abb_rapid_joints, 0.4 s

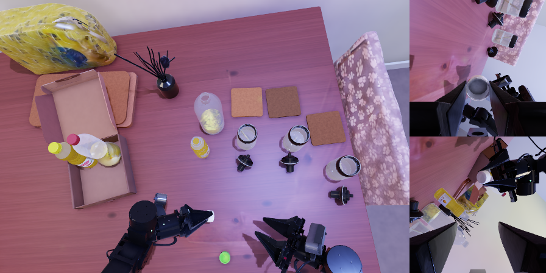R joints 26 68 19 35 -37 40, 244 -68 145, 43 88 -20, -53 43 73, 56. L joints -19 86 31 16 52 -75, 267 78 102, 23 -89 -40, 37 -30 88, 30. Camera 298 -5 851, 25 12 -96, 1 -99 -12
T_ROB_R: MoveAbsJ [26.0,68.2,18.7,34.8,-36.6,39.6], vmax, fine, tool0;
T_ROB_R: g_MoveTo 56.0;
T_ROB_L: MoveAbsJ [-18.7,85.9,30.5,16.3,52.1,-75.0], vmax, fine, tool0;
T_ROB_L: g_MoveTo 29.7;

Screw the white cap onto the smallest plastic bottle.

T_ROB_R: MoveAbsJ [25.8,89.1,19.8,63.9,-50.3,29.7], vmax, fine, tool0;
T_ROB_L: MoveAbsJ [-19.9,90.7,20.1,53.3,57.7,-95.9], vmax, fine, tool0;
T_ROB_L: g_MoveTo 0.0;
